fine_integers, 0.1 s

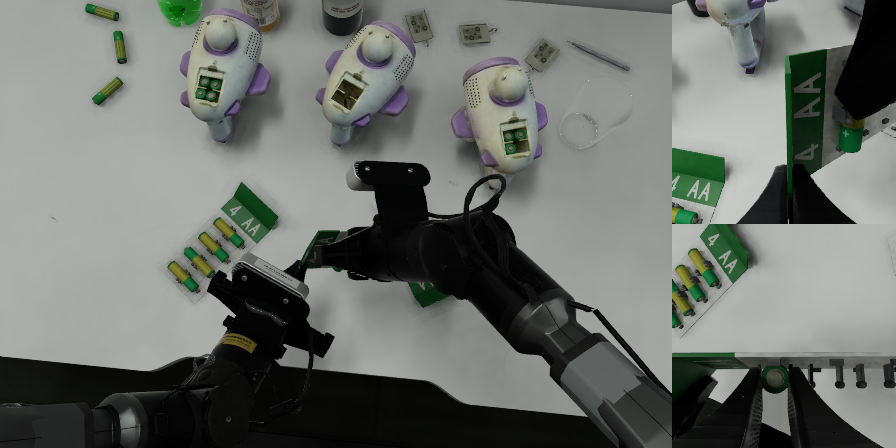R 258 -31 146, 13 44 -89, 23 -88 -41, 13. L 229 31 129, 76 -25 -60, -38 -92 -10, 1. Camera 101 -30 863, 25 3 -97, 12 -99 0
25807,-3066,14635,-26712,-2675,-2514,1252,22892,3106,12892,26657,-5976,13589,106

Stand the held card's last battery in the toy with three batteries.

24770,-4636,17292,-26804,-2654,-2539,0,22955,3250,12952,26658,-5927,13535,0
